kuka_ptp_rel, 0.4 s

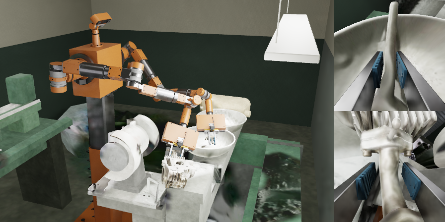R joints -4 96 -31 -36 78 100 103, 585 -357 135, -1 -72 -69, -88 -32 35, 42. L joints -133 -106 110 -56 -36 66 48, 684 -4 82, 28 -69 -67, -93 -36 -2, 19. Camera 1031 -1678 880, -32 88 -34, 94 34 0

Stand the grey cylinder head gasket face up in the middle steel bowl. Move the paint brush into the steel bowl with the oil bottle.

R: PTP_REL {A1 5.32, A2 3.48, A3 1.21, A4 0.21, A5 1.85, A6 2.52, A7 -4.59}
R: GRIP(0.0)
L: PTP_REL {A1 -3.89, A2 4.00, A3 -1.72, A4 -11.99, A5 -0.75, A6 14.31, A7 -8.13}
L: GRIP(0.0)
